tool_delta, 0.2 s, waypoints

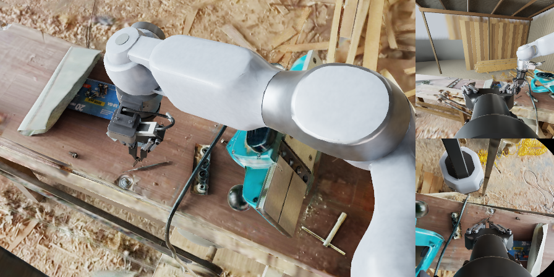R -137 892 401, -13 99 -9, -97 -11 21, 11. L -383 683 263, 16 25 95, 99 0 -17, 90. Camera 941, 0 90 44, 100 0 0

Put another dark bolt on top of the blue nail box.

R432574497464493539489
